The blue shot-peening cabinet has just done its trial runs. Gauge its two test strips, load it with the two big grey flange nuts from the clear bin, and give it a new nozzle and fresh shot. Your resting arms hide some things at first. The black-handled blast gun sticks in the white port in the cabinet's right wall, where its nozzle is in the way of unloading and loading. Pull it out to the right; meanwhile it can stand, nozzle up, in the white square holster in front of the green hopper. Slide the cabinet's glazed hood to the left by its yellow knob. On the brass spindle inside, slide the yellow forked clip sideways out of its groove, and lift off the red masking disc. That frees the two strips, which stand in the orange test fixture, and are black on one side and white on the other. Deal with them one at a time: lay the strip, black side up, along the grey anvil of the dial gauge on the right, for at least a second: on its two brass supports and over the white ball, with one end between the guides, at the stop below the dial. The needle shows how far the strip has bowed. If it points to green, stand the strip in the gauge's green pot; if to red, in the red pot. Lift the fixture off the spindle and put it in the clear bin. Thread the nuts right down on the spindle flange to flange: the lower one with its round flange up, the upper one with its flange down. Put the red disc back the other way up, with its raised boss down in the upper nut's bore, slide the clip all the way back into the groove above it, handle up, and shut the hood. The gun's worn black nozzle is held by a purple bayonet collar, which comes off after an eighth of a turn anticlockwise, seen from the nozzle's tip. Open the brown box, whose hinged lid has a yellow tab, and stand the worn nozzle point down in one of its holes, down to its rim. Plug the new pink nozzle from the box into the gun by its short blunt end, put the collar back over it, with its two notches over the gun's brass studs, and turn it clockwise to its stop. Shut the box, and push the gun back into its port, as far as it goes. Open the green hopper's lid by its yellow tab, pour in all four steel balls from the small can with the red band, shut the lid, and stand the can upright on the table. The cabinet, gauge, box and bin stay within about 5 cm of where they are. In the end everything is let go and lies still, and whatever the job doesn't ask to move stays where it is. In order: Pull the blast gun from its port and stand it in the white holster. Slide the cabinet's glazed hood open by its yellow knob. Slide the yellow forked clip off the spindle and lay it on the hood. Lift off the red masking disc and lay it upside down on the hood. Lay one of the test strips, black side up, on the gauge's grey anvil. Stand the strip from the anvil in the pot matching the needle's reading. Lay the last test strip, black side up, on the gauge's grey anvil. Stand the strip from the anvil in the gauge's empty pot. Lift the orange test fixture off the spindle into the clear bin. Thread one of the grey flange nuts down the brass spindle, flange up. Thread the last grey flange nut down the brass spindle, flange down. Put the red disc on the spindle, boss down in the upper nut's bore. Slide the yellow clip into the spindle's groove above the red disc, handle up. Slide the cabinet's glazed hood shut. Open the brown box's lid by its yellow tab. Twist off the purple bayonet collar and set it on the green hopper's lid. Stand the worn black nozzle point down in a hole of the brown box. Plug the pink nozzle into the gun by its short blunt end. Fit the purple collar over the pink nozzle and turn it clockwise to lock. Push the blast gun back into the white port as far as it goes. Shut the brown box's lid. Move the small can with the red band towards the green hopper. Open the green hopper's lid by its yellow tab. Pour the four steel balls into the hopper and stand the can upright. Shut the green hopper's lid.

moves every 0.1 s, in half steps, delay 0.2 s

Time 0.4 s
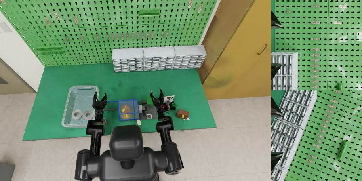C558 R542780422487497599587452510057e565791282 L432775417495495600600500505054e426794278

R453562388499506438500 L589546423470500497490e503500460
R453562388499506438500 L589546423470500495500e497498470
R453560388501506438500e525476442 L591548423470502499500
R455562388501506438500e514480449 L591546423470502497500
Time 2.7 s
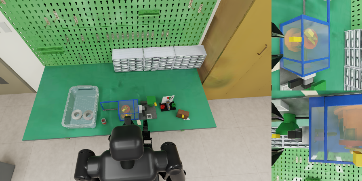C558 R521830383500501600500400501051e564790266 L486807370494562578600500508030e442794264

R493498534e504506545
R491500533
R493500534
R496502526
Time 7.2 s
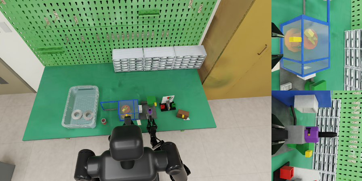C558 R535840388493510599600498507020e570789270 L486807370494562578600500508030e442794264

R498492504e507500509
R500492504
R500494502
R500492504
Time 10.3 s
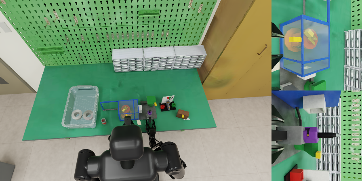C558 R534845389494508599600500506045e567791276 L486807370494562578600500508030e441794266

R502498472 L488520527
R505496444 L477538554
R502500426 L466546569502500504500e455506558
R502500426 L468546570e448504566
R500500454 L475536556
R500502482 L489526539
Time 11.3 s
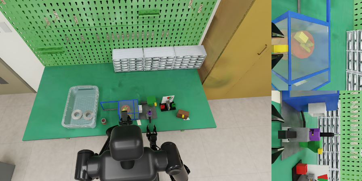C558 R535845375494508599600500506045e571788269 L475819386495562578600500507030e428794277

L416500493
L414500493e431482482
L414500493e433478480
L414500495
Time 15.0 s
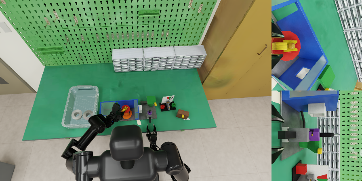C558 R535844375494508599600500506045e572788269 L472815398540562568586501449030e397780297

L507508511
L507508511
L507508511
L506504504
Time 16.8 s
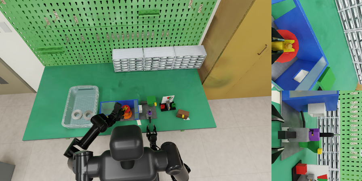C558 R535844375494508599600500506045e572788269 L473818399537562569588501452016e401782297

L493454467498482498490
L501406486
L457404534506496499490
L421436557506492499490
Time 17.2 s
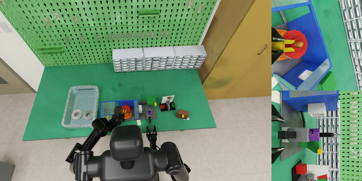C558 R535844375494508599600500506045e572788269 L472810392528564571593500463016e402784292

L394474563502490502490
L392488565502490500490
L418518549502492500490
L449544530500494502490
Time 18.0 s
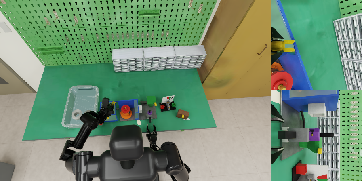C558 R535844375494508599600500506045e572788269 L449809407523562575595501470016e395779296

L498502500500500500517
L498502500500500500517
L498502498500500500514
hold
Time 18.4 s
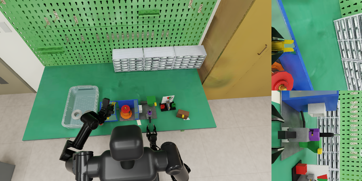C558 R535844375494508599600500506045e572788269 L449809407523562575595501470028e395779296

hold
hold
hold
hold
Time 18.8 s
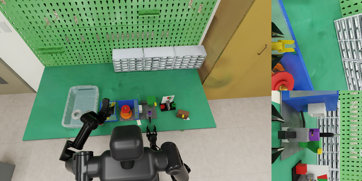C558 R535844375494508599600500506045e572788269 L448810407523562575595501470031e394779294

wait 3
L497472460506498499540
L495444417510496499540
L538476413533486495540
L583516427553476492532
L629560403547478486521
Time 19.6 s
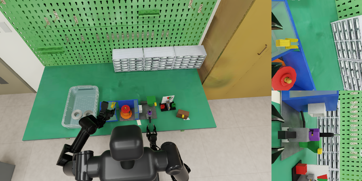C558 R535844375494508599600500506045e572788269 L447799399517548586597506478073e396781283

L631562405547478486510
L619578428545480488500
L606594453541482489500
L561610509518490496500
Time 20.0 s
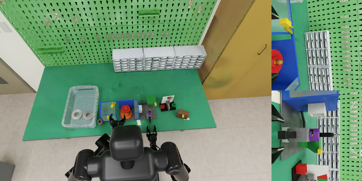C558 R535844375494508599600500506045e572788269 L470807384502507600600503498094e412790267

L525618558
L495562554
L496518522e505500531
L499500506e495500514
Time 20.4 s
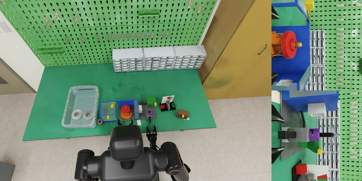C558 R535844375494508599600500506045e572788269 L478826388498499600600501502094e428794272

hold
hold
hold
hold
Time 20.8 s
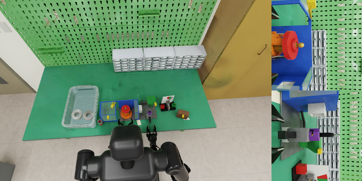C558 R535844375494508599600500506045e572788269 L478826389497499600600501503094e429794276

L497498530
L499498558
L500494552
L498496544e498494550
L498500542e495492554
L502494542
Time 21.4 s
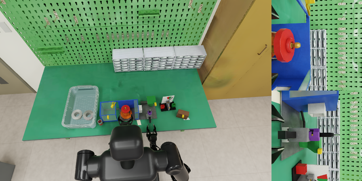C558 R535844375494508599600500506045e572788269 L477827398496500600600500504094e430794282

L501496532
L502498524
L500498522e497492532
L500498520e493492534
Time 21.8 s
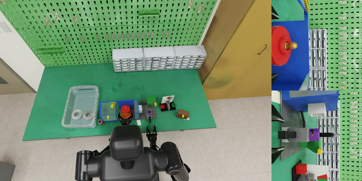C558 R535844375494508599600500506045e572788269 L477826405497499600600501503094e430793290

L505496516
L503498514
L501498514
L501498514
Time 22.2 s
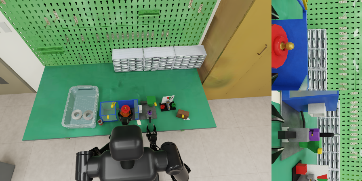C558 R535844375494508599600500506045e572788269 L477826408497499600600501503094e430792294

L501498508502500500468e496494520
L500498504502500500468e495494516
L504498500502502502477
L502500500500500500485
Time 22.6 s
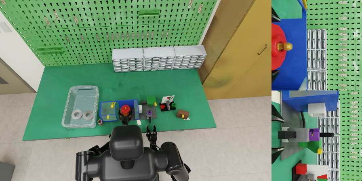C558 R535844375494508599600500506045e572788269 L477826410497499600600501503079e430791296

L502500500500500500485
L502500500500500500485
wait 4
R489458513496470496490 L500494500
R476414528491442491490 L500490500
R481388533493432487493 L500484500
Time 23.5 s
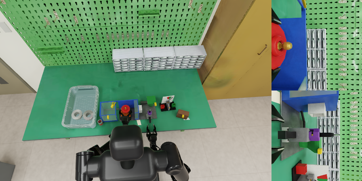C558 R533843376485510598599500515043e579784271 L477826410497499600600501503079e430791297

R475388530493432487500 L500484500
R477390534493432487500 L500466500e467494507
R477386538495432488500 L500448500e455490508
R481386538495434488500 L504434500
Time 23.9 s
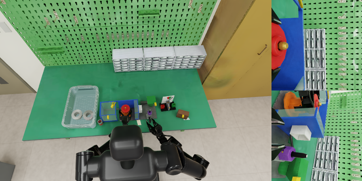C558 R527822382441520578579496561036e603768280 L477823410496500600600501504079e427791296

R480384542495434488500 L502436500
R480382544495434488500 L494418499495510510490
R480380548497436488500e487488585 L486398501490518519490
R479378552499436490500e465506599 L468408501482538541490
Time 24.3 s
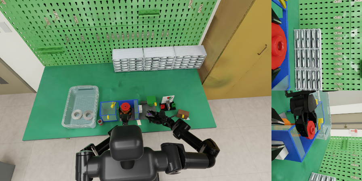C558 R522801387412531537538498593036e611755297 L477811410499503600600505500079e414786298

R475376552497438492500 L458440498471556562490
R482420541500466496500 L442452499481552577490
R490462527506494501500 L446448501497548582490
L454466500513540587490
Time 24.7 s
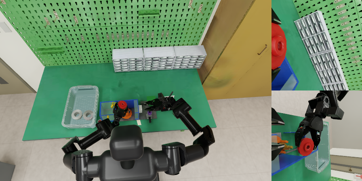C558 R518781395407537499499500600036e607754313 L469800409527526593584540465079e391771303

L456472502531534589490
L464488495533534587490
L460496493531534587490e471442508
L458498492531534589490e474444504
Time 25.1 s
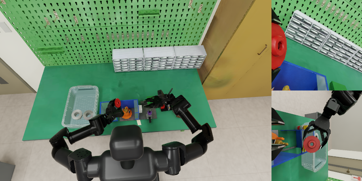C558 R518781395407538499499499600036e605754316 L460795409532531590530586459079e379754309

L458500492531532587490
L455502492533530589490
L450506494533526589490
L449518488531512583490
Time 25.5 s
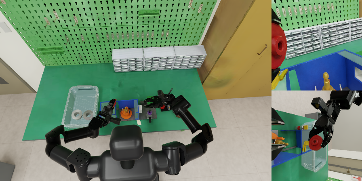C558 R518781395407538499499499600036e605754316 L453794408534530589461591484079e375744310

L449522484534504577490
L456532474534500571490
L452534474538496572490e515528507
L454538474538494572490e516534505
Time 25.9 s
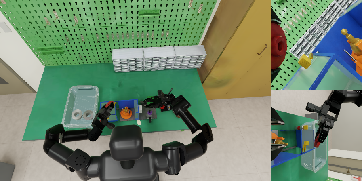C558 R518781395407538499499499600036e605754316 L443796405523522595416554508079e375741312

L450540476536492571490
L464554481526496552490
L475566490515496531490
L489550493507498515490
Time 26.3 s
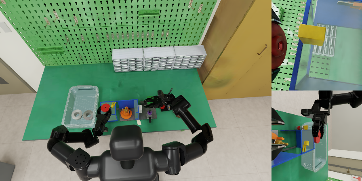C558 R518781395407538499499499600036e605754316 L435802400513504599401506513079e378746314

L496528496
L498508500
hold
L500500500500500500520
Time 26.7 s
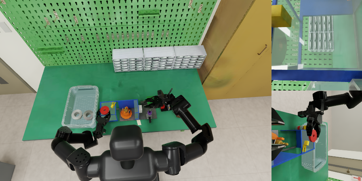C558 R518781395407538499499499600036e605754316 L434809399512502599401499512079e381751315

L502500500500500500520
L502500500500500500516
L500500500500500500505
hold
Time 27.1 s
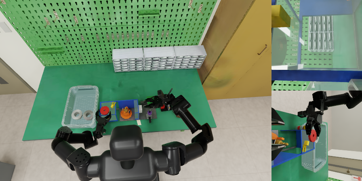C558 R518781395407538499499499600036e605754316 L434809400512502599401499512097e381751315

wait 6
L499478490
L498454480
L496442478
L498440478
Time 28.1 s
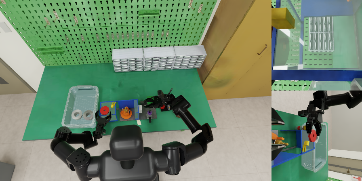C558 R518781395407538499499499600036e605754316 L433806397512502599401499512098e378748313

L503454494478500458460
L505466510457500418460
L509466511459500418460e468468457
L508472505473502443465e475478462
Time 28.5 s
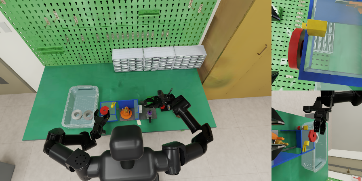C558 R518781395407538499499499600036e605754316 L433798396514515598405529509069e372741308

L507468509475500446477
L507480507478500456488
L509466511478500450500
L505480506478500456500
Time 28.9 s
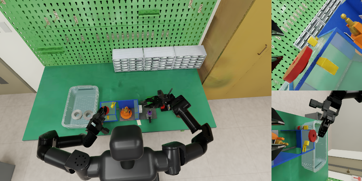C558 R518781395407538499499499600036e605754316 L435794397524528593424565499035e367735301

L505464514478500450500
L507478511480500456500
L504460518475500442500
L509468515457502418500
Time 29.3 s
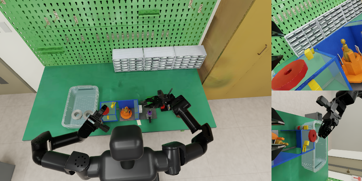C558 R518781395407538499499499600036e605754316 L436792398535535587452586485034e365731296

L518462530443496419500
L535474531434498432500
L578504527431504480500
L602536523430512524500e554506619
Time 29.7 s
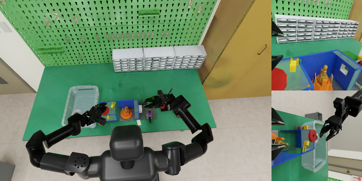C558 R518781395407538499499499600036e605754316 L442789400558544569504583444034e367728300

L631534515435520537500e586504650
L629536515436518541500
L625542515436518545500
L623540519438520545500
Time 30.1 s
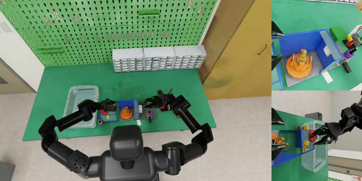C558 R518781395407538499499499600036e605754316 L464800401546584528481540410034e383728323

L589570516457514532500
L557598513476506520500
L518576502485500511500
L506530497494500503500e522524502
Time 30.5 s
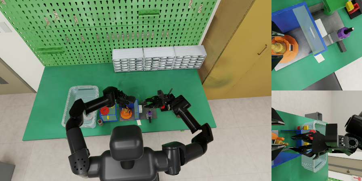C558 R518781395407538499499499600036e605754316 L483813404526596494466503406034e412729345

L496502502
hold
hold
hold
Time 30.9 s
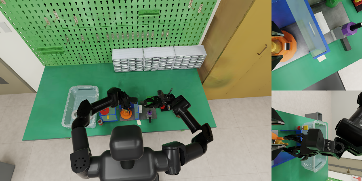C558 R518781395407538499499499600036e605754316 L484817404525597492466501406034e419734346

hold
L506522497
L510540497
L510546495
L506540497500502502500
L504522498
